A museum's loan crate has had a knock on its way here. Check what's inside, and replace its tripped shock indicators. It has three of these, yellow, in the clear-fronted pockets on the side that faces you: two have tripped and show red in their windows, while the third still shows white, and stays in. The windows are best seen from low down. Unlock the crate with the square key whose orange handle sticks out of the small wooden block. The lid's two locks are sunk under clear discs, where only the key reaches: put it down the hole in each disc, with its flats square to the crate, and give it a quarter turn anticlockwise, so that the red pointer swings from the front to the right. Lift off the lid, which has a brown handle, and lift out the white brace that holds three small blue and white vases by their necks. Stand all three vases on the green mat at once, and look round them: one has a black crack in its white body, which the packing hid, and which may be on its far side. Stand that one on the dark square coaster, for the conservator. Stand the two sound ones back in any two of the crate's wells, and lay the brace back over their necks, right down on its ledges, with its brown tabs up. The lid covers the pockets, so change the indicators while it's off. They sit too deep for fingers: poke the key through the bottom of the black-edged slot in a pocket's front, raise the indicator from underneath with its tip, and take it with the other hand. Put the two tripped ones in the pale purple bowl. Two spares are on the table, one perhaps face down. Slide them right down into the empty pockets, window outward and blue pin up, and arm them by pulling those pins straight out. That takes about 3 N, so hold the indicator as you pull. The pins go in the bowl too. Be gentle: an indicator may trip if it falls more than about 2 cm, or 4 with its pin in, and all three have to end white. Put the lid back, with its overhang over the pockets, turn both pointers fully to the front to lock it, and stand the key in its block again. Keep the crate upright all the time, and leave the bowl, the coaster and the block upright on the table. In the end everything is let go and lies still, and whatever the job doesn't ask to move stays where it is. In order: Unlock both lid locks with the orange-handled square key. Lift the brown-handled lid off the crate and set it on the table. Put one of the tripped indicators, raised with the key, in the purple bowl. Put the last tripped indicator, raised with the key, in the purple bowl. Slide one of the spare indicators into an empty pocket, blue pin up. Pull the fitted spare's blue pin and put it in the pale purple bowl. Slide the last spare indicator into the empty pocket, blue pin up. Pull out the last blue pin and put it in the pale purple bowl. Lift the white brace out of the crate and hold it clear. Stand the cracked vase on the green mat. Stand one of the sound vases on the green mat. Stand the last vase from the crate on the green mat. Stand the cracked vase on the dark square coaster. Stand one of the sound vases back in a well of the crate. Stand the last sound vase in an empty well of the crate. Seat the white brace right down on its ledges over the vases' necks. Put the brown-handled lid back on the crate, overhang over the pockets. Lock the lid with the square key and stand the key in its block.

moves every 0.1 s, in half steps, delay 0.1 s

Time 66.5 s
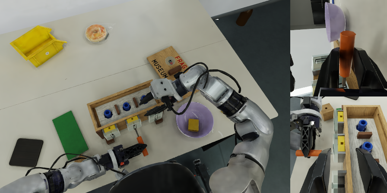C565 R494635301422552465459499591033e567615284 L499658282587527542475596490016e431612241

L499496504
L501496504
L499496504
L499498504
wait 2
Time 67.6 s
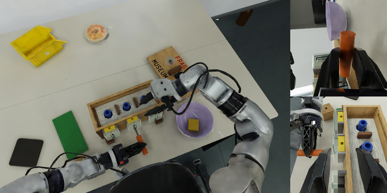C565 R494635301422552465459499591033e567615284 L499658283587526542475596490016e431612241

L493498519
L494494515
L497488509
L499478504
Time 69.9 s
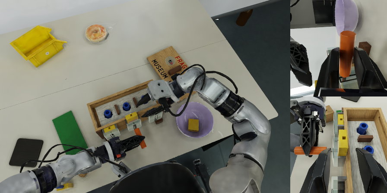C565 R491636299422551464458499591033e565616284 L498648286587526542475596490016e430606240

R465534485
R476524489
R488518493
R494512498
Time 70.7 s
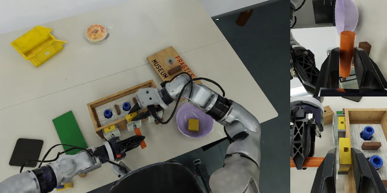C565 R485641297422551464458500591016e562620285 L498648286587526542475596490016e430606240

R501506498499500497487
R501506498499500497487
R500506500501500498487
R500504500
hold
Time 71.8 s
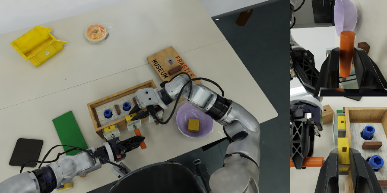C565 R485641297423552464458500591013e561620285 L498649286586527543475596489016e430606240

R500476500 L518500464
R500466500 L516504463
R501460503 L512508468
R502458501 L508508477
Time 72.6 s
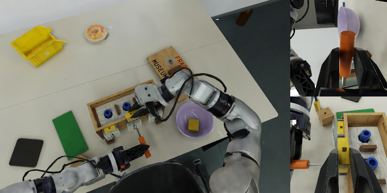C565 R485636297423554465459501591013e561617287 L501647279587524543477597491016e429607237

R498484499 L501512492
R498484499 L501510492
R500484500 L500508494
R500484500 L499504496
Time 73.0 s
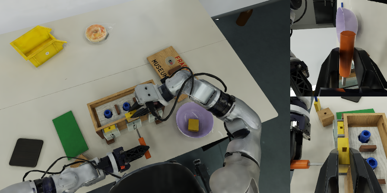C565 R485636297423554465459501591013e561616287 L501648279587526542476597490016e429607237

R498488499
R498492499
hold
hold
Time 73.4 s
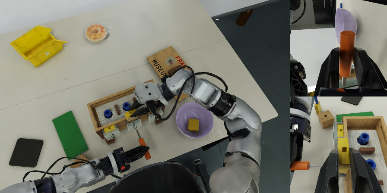C565 R485634297423553465459500591013e561616287 L501648278587526542476596490016e429607237

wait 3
R513498500506498502490
R524496498511498504490
R555492497526494512490
R577486494538490518490
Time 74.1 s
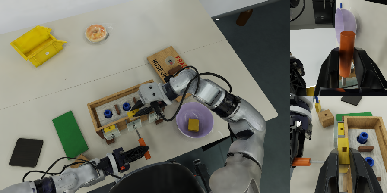C565 R488633297422553467458495591013e565616284 L501648278587526542476596490016e429607237

R595480497549488522490
R601474497557486525490
R599486502555496512490
R593498508552508502490
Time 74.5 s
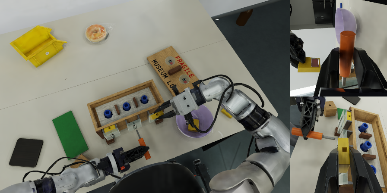C565 R506632296417551475456470585013e579614272 L501648278587526542476596490016e429607237

R587522517545524482490
R585540523541538470490
R586554527537546463490
R589564530536550460490
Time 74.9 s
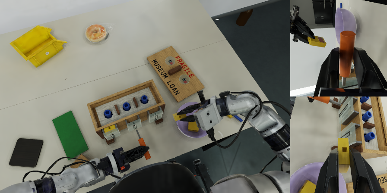C565 R525639299424565505467454583013e587611255 L501648278587526542476596490016e429607237

R575574528528542465490
R560584522520532469490
R536582511509520480490
R522582497500510489490
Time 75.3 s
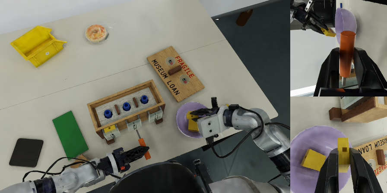C565 R535651304439573531476446581013e588613246 L501648278587526542476596490016e429607237

R514560492496504494490
R510542491
R508526490
R507518492
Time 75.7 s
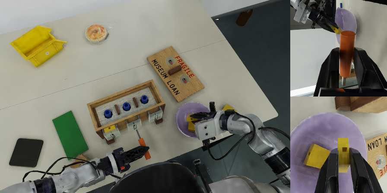C565 R536657304441574531476447581013e588615246 L501648278587526542476596490016e429607237

R507514492496502499517
R505514491496502499517
R505514491497502497513
R508514490
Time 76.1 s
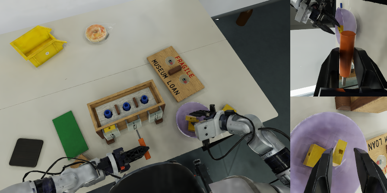C565 R536658304441574532476447581029e588615245 L501648278587526542476596490016e429607237

R507510492
R504506495
R501504498
hold
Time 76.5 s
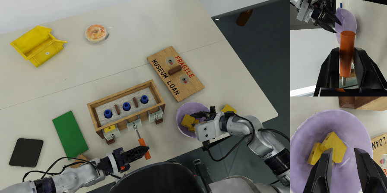C565 R537659303442575531476448582029e588615245 L501648278587526542476596490016e429607237

hold
hold
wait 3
R505494498 L508490503502498494490
R508490495 L513480505503496491490
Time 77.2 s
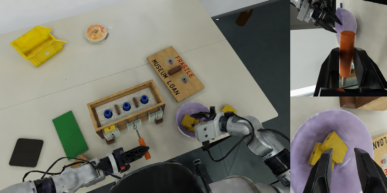C565 R537659303442576531476448582029e588615244 L501648278587526542476597490016e429608237

R515468493 L529448513508494479490
R521450490 L544422518514490469490
R507434498496498511500 L558396523518486458490
R492426505494496517500 L564382528520482452490
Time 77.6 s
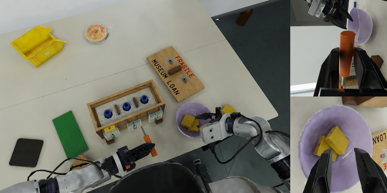C565 R541654301443576530476450583029e588613244 L508638280587509548492600495016e431611239

R462440516481492527505 L561376531521480448490
R438454524474490535505 L553378530519478447490
R418472519460490539500 L521398529507478447490
R411486506450490537500 L493418525495480445490
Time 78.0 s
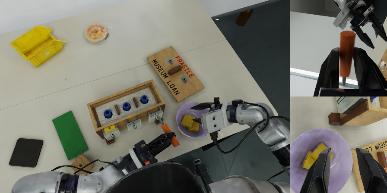C565 R532644304430569519478453585033e588611250 L518620284581481555521598503016e435620245

R409490492446486531500 L457450518478486443490
R413490483445484522500 L437468509468492437490
R422486486447482510500 L422480503460498434490e472512426
R429482491450480503500 L422480499459500432490e472502426
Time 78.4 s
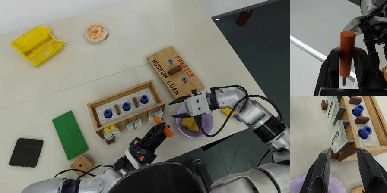C565 R512639304417555491473475593033e581613268 L507615288563466570557582489016e435626238

R442482500456478497500 L420480498460502430490
R453484506462478493500 L419482500460502430490
R471488509473486492500 L416486501456500428490
R484492509482492491500 L414488502456500428490
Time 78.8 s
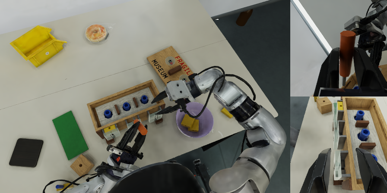C565 R502636303420552469461494592033e572616279 L494615287549464579581553474016e431624227

R495494507491496495500 L415492501457498431490
R496492505 L413494498458496434490
R499492504 L412512489461490445490
R498490506e503484503 L412526478465484457490
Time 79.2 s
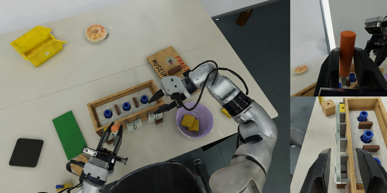C565 R501636303423552463458502591033e569615282 L479617287533472590594511469016e428615218

R498490506e503482503 L414548462470478476490
R498488506 L411566452473472492490
R497490501 L411576446477470504490
R497492503 L413580442478470509490
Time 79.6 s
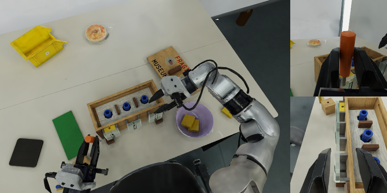C565 R501636303423552463458502591033e569614282 L461630278513491599599494487016e428606209

R499492504 L421578448479474510490
R499496502 L430576453479476510490
L450562467486484508490
L468552476490488505490
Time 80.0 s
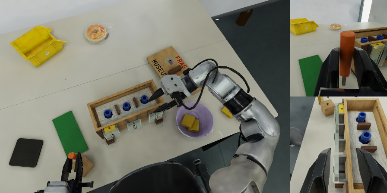C565 R501635304423552464458501591033e569613283 L449641271499501600600499501016e429606206

L484534486495494502490
Re504488499 L493524489
Re504488499 L498514493
L500508494
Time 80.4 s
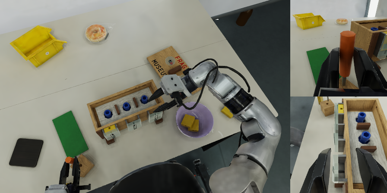C565 R501635304423552464458500591033e569613283 L445647269495503600600501505016e429609206

L500506494
L502506494
L502506494
L500506494
L499504496
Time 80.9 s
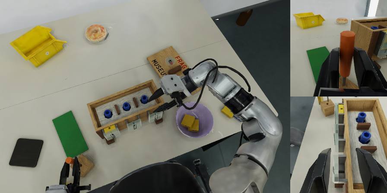C565 R501635304423552464458500591033e569612283 L446647268495504600600501505016e429609206

hold
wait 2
L501502498
hold
L503504499
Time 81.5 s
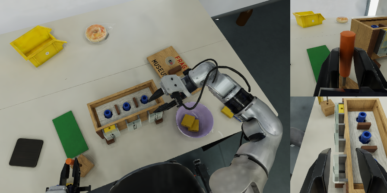C565 R501636304423552464458501591033e569612283 L446648268495505600600501505016e429609205

L503504499
L503506499502500501490
L503504499
hold
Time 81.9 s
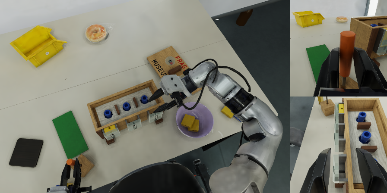C565 R501636304423552464458501591033e569612283 L446648268495504600600501505016e429610205

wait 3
L500500500
L500502500
L499502497
L499502497
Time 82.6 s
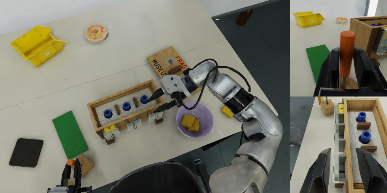C565 R501635304423552464458501591033e569612283 L446649267495504600600501505016e429611205

L500504500
L500506500
L500510500
L500512500
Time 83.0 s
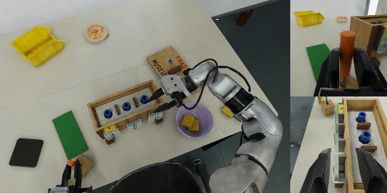C565 R501635304423552464458501591033e569612283 L446650267495504600600501505016e429612205

L500518500
L500522500
L500526500
L500528500
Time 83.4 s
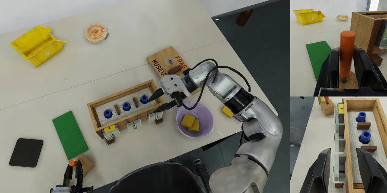C565 R501635304423552464458501591033e569612283 L446653267494504600600501506016e430615205

L498524499
L498516499
L497508501
hold
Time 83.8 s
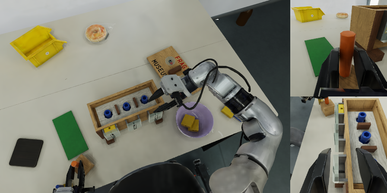C565 R501635304423552464458501591033e569612283 L446657267495504600600502505016e431619205

hold
hold
hold
L500500500501500498527
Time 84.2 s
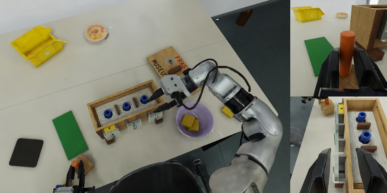C565 R501635304423552464458501591033e569612283 L446657267495504600600502505016e431619205

L500500500501500498527
L500500500500500500520
hold
hold
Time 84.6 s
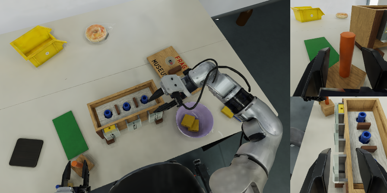C565 R501635304423552464458501591033e569612283 L446657267495503600600501505042e431619205

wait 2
L499498496
L500498489
L502494477
L503488469
L502480467499506502500
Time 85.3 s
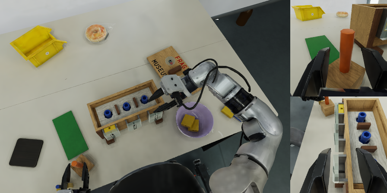C565 R501635304423552464458501591033e569612283 L446657265495505600600501505042e431618204

L502476467497512501500
L499472478490520498494
L500472489486528497494
L494476500482530498500
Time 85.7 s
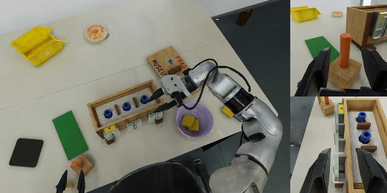C565 R501635304423552464458501591033e569612283 L446652260507509599600503493037e430609204

L491480501479530499500
L486488493477532504500
L482496485479534511500
L478504473478544524500
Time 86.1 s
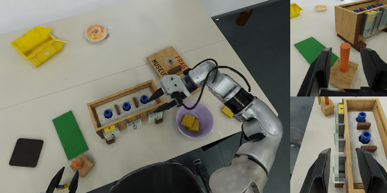C565 R501635304423552464458501591033e569612283 L445649260528521594595504470037e429598206

L472508466480550537500
L467512462480556544500
L465514462480558544500
L461518467477556539500
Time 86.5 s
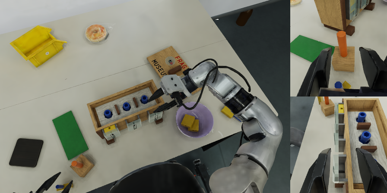C565 R501635304423552464458501591033e569612283 L442650254549537579580516442037e430593207

L461522473475554533500
L458532480470554525500
L458538487465554519500
L457538490465548515500
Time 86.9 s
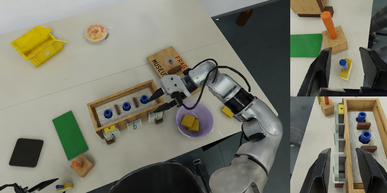C565 R501635304423552464458501591033e569612283 L438655249566557549550515415037e430594208

L457536490467544515500
L464524493476530513500
L470516495483520511500
L477504498493508508500
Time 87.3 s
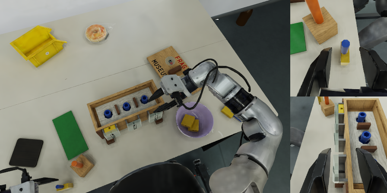C565 R501635304423552464458501591033e569612283 L433661247572567519525501403037e427602213

L484500503498502506500
L488496504
L489496507
L488494509503498503500
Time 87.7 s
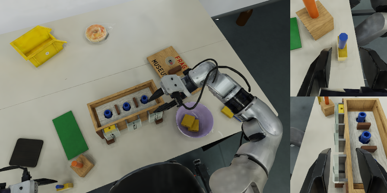C565 R501635304423552464458501591033e569612283 L432662246572568514521497402037e427604214

L490494509505498504500
L493496508
L496496505
L497498503
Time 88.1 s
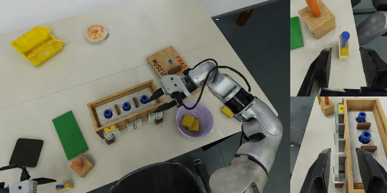C565 R501635304423552464458501591033e569612283 L431662247571569515522499402037e427604214

hold
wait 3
L503506499
L506512500
L515526499497498501500
